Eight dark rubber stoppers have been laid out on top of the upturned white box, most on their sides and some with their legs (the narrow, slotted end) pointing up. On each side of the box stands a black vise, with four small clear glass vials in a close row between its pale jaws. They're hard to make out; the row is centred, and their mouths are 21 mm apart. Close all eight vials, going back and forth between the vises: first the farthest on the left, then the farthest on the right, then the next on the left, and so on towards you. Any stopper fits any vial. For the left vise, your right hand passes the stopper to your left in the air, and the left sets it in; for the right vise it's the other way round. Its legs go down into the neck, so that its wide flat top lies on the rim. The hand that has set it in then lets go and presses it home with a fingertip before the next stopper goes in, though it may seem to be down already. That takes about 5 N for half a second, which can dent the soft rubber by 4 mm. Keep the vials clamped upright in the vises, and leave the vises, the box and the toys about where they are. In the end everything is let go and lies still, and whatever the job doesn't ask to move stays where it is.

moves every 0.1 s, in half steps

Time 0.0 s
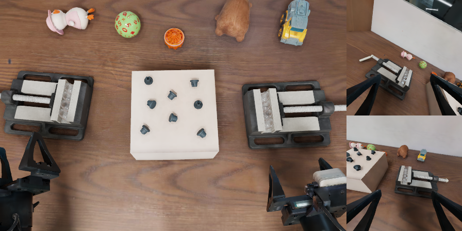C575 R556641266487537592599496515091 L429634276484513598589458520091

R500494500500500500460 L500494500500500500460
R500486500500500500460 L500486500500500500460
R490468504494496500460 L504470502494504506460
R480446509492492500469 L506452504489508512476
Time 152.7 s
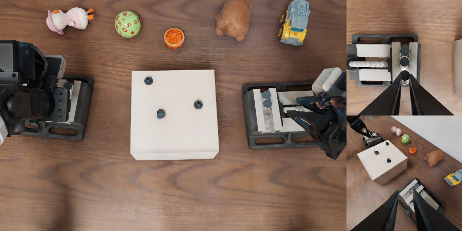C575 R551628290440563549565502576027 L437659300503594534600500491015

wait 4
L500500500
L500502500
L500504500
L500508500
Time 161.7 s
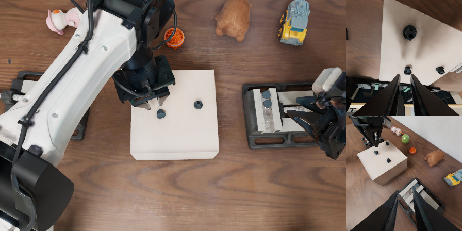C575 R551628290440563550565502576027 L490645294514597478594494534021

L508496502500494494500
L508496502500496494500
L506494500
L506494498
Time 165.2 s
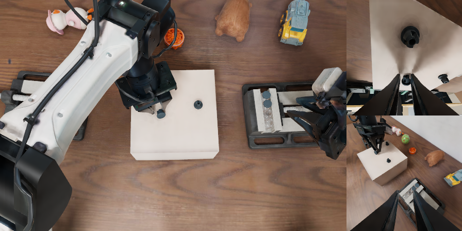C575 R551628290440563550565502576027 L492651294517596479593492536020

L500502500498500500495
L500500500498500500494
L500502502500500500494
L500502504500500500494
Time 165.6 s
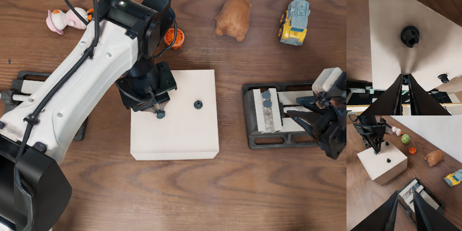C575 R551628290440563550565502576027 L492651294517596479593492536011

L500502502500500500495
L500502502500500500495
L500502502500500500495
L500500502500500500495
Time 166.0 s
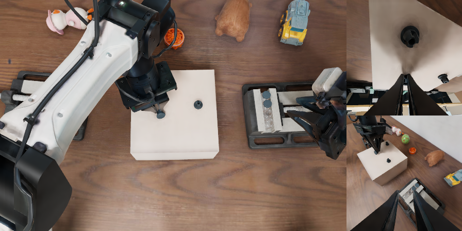C575 R551628290440563550565502576027 L492651294517596479593492536009

L500500502500500500495
L502500502500500500507
hold
hold
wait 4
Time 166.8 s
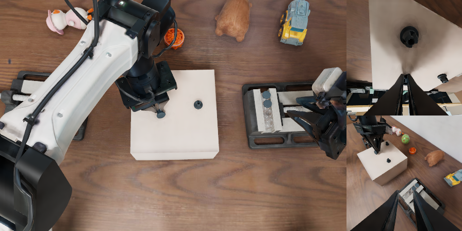C575 R551628290440563550565502576027 L492650294517596479593491536009

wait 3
L498504500
L498504500
L500504500
R492500500500498500500 L500496500
R482500499502496498500 L500488500
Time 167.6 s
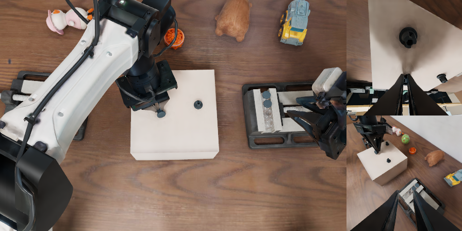C575 R551628290440562550565501576027 L492650294517596479593492536009

R452500498504492492500 L500468500
R424502493507488488500 L500454500
R390504487511486488500 L506454502498488490500
R374508486513488489500 L512462503495476484500
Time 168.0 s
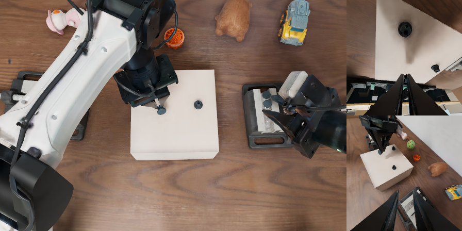C575 R536626290438560550555489583027 L493644294519596478592490538009

R365512484512490497500 L522466497481456467500
R368516486512496501500 L528460497474436455500
R388522493506500506500 L530456493466426446500
R406526498502504508500 L533450481457426442500
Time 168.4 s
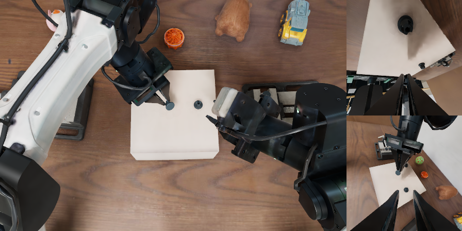C575 R513625288431551551546477586027 L497641296545587477574479564009

R436530509498508506500 L531450477458440448500
R453542514492508502500 L527454477462454456500
R477540513490510498500 L517464481475470471500
R488532509490508498500 L509470482485482483500
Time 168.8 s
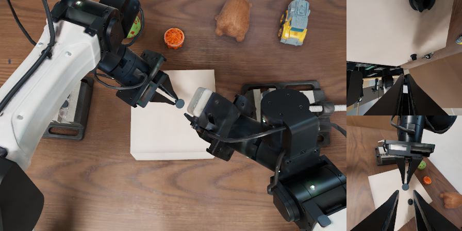C575 R505627289430549552548478585027 L501638295565573476553479582009

R494522506494506498500 L501474486492490490500
R496520504494504498500 L497478488498494494500
R496520502494502498500 L494482490500496494500
R496520500494502496500 L492484490
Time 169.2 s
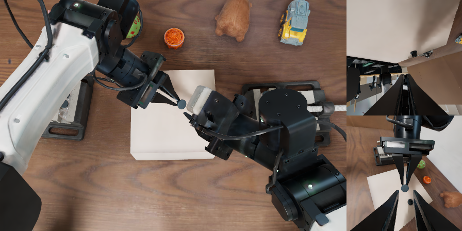C575 R505628290431549553549479584027 L501636294567570476550480584009

R496518500 L494486494
R496518500 L496494498
R498514500
R498510500
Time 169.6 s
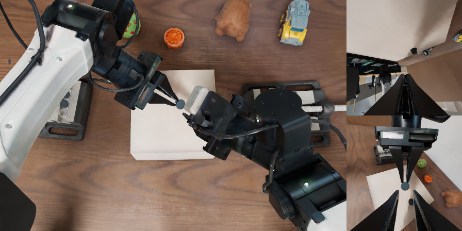C575 R504629290432551553550479584027 L501635294568569477549479584009

R500506500
hold
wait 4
R498502500
R496502502
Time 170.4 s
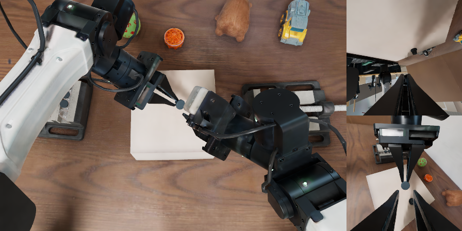C575 R504630290432552552550480584027 L501635294568569477549479584009

R492506506
R488508509
R483508513
R483506515
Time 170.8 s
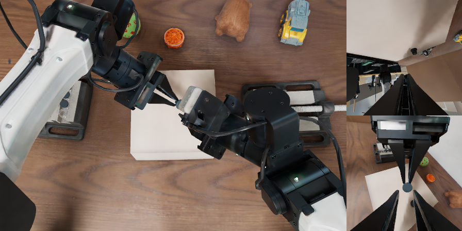C575 R502633291432553551549481585027 L501635294568569477549479584009

R487502513
R489496512
R494490510
R496488508
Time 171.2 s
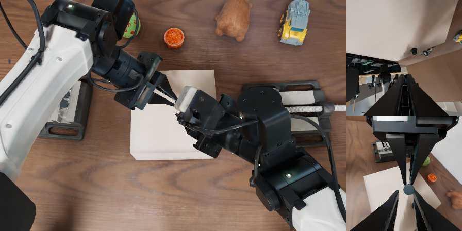C575 R501635291433554551549481585027 L501635294568569477549479584009

R496486508
R496486508
R496486508
R498488506
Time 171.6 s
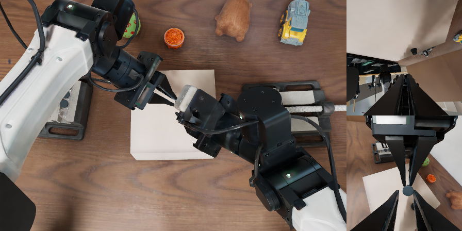C575 R501634292432553552550481585027 L501635294568569477549479584009

R498490506
R498490504
R498492504
R498492504
R498492504
R498492504
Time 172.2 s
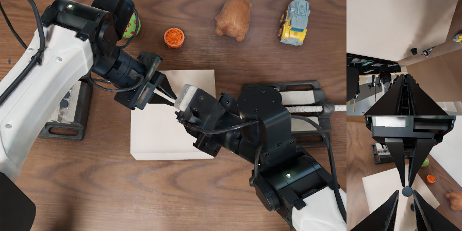C575 R501634292432552552550480585027 L501635294568569477549479584009

R498494502
R500496502
hold
hold
R500500500500498500495
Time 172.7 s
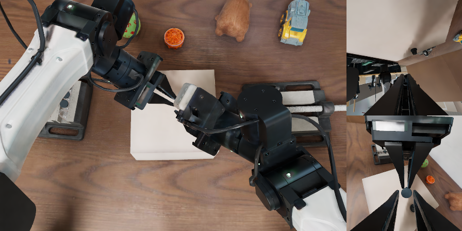C575 R501633292432552552550480584026 L501635294568569477549479584009

R500500500500498500495
R500500500500498500494
R500500500500498500494
R502500498500498500494
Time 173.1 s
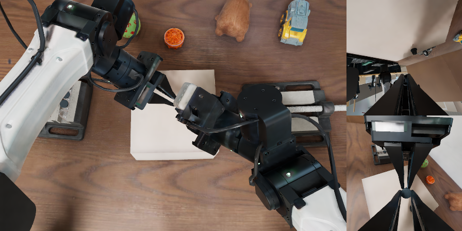C575 R501633292432552552550480585018 L501635294568569477549479584009

R500500498500498500494
R500500498500498500494
R500500498500500500495
R500500498500500500495
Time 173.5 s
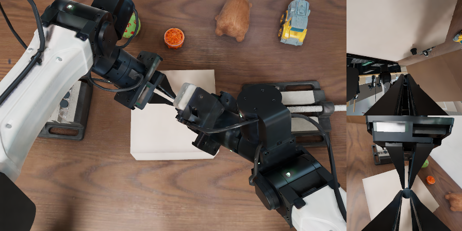C575 R501633292432552552549480585015 L501635294568569477549479584009

R500500498500500500495
R500500500500500500507
hold
hold
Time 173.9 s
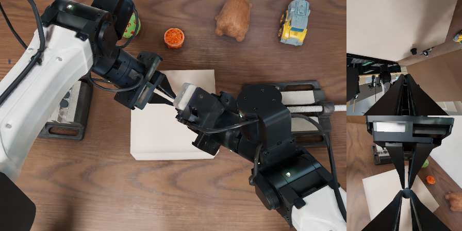C575 R501633292432552552549480585015 L501635294568569477549479584009

hold
L500500498500500502514
L500500498500500502513
L500500500500500500507
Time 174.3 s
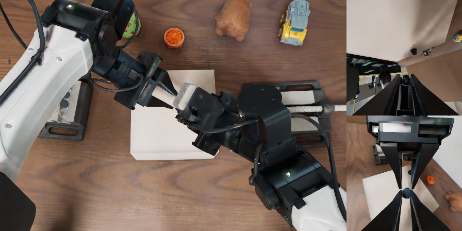C575 R501633292432552552549480585015 L501635294568570478549479584021

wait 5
R502498498 L496498502
R504496496 L492498504
R520494493494506500500 L478498509508504498500
R536492492488514497500 L461498514516508495500
R566490501474534497500 L445494512540520490500
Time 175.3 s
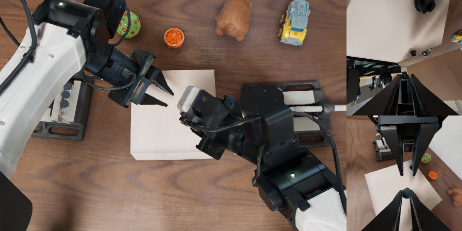C575 R504635290435558549551486585015 L497635295569570479550475583021

R588490512464552494500 L434492505561530485500
R617502525452576490500 L424486497589542484506
R639512534445594486500 L416484494609552485506
R650520539443604481500 L412484488618560495500
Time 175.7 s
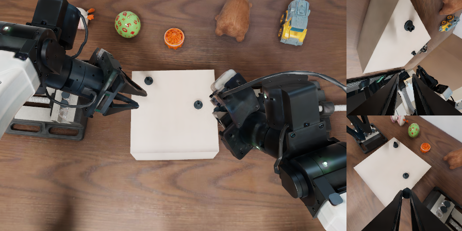C575 R522637291458578547577504564015 L483633294573569498558440555027

R656530541443608477500 L412486490624564501500
R643546534449598478500 L412490490626566514500
R631550530459588476500 L410492490627566522500
R601562520473564481500 L410492490627566534500
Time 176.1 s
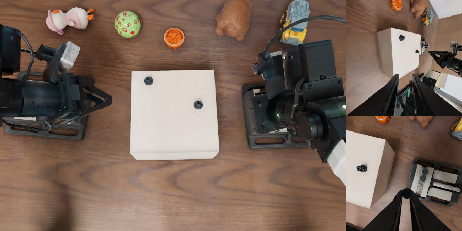C575 R543645296487593533598506520015 L468630291572566522569428493027

R579570514483546485500 L410492492626566542500
R552560506492528490500 L414492492620564551500
R536556496494518492500 L416492492614562557500
R525548483492510494500 L432494495596554554500
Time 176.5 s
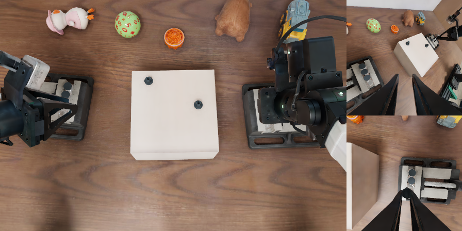C575 R549651299494594533600504507015 L452629289565563543573465441027

R521542481490508494500 L444496498580546552500
R517534483492506494500 L466500500554534536500
R517532483492506494500 L480502501535524526500
R517530483492506494500 L492504504517516513500
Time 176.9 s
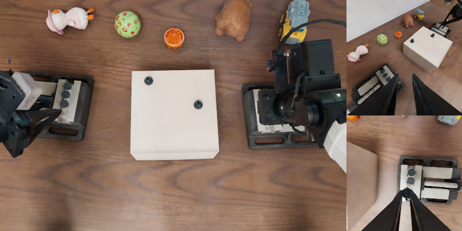C575 R549652299494594533600504507015 L447629288561561551566497425027

R517530483492506494500 L496504504510508506500
R517528483492506494500 L498502504506504504500
R515528483492506494500 L498502504
R513522487494506496500 L498502504
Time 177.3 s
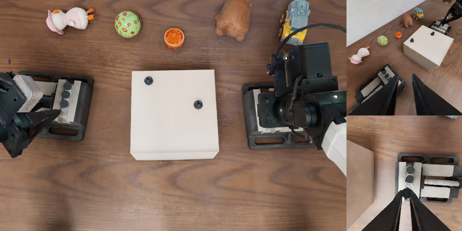C575 R550655297496595530600502505015 L446629288561561551564501423027

R510512492496504498500 L498502504
R506504498 L498504502
hold
hold
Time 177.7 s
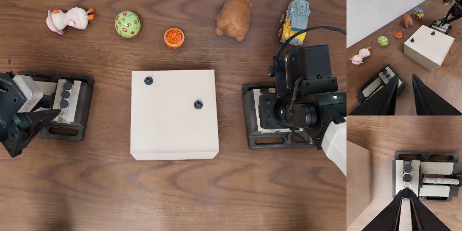C575 R552656297498596530600501504015 L446629289561561551564502423027

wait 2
R500504500
R500508500
R500514500
R500518498
R500518498
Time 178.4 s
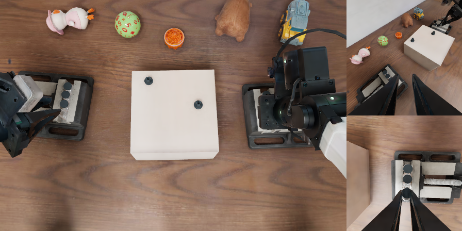C575 R552658297498595530600501504015 L446629289561561551564501423027

R500512498
R500508500
R500504500
hold
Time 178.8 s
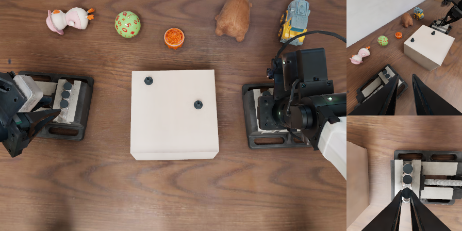C575 R552659297498596529600501504015 L446629289561561551564501423027

hold
hold
R500504498
hold
R498504500
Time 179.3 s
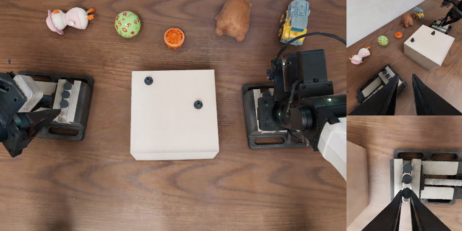C575 R552660297498596529600501504015 L446629289561561551564501423027

R498506500
R498508500
R498510498
R498508500
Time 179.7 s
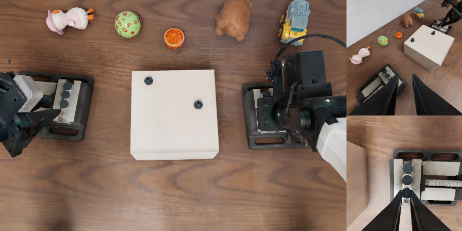C575 R552661297498596530600501504015 L446629289561561551564501423027

R498506500
hold
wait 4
R498502500
R498502500
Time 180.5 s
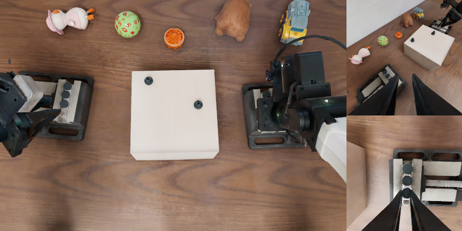C575 R552661297498596529600501504015 L446629289561561551564501423027

R498504500
R498502500500500500514
R500502498500500500513
R500500498500500500507
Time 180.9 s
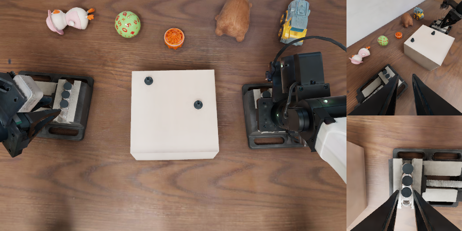C575 R552662297498596529600501504027 L446629289561561551564501423027

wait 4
R498496502
R498488500498500500500
R498482500496500500500
R498478504484498499500
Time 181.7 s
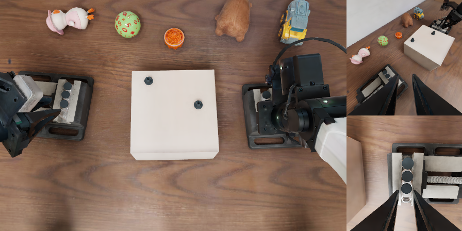C575 R552662294498597524600501504027 L446629289561561551564501423027

R495472518478498499500
R495476528472500501500
R495484526468500501500
R495488524476500501500
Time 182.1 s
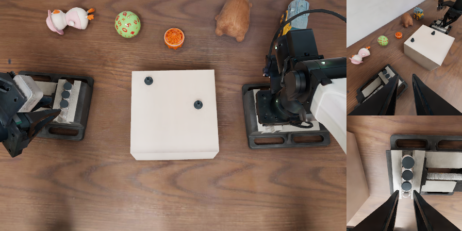C575 R552661295500600504600499504027 L446629289561561551564501423027

R495488524486500501500
R497486520
R497486518
R497488514
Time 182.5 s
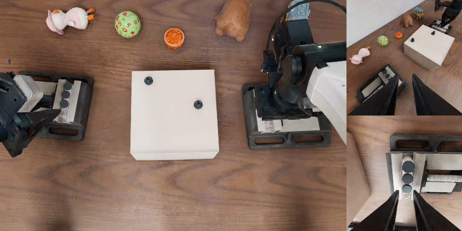C575 R552661296501600499600499504027 L446629289561561551564501423027

R497488512
R497488512
R498492510
R500496506
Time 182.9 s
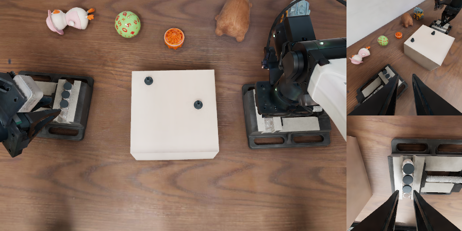C575 R551660297500600500600500503027 L446629289561561551564501423027

hold
hold
hold
R498500498500498500473
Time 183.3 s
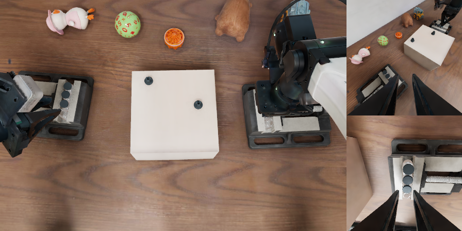C575 R552660298500600499600500503018 L446629289561561551564501423027

R496502498500498500473
R496504496500498500493
R494508494
R494514492
R496520490
